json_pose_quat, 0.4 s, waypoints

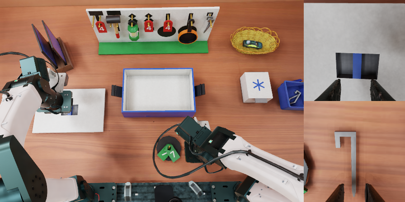R 126 -113 26, 2 3 -100, 3 -100 -3, 25. L 286 332 69, 14 4 -99, 2 -100 -4, 33. Camera 56 26 795, 32 1 -95, -1 -100 -1
{"right": {"position": [0.126, -0.113, 0.026], "rotation": [0.014, -1.000, -0.014, -0.011], "gripper": 0.025}, "left": {"position": [0.286, 0.332, 0.069], "rotation": [0.019, -0.997, -0.007, -0.071], "gripper": 0.033}}

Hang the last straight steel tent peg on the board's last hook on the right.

{"right": {"position": [0.125, -0.113, 0.013], "rotation": [-0.002, -1.000, -0.019, 0.009]}, "left": {"rotation": [0.019, -0.997, -0.006, -0.070], "gripper": 0.032}}
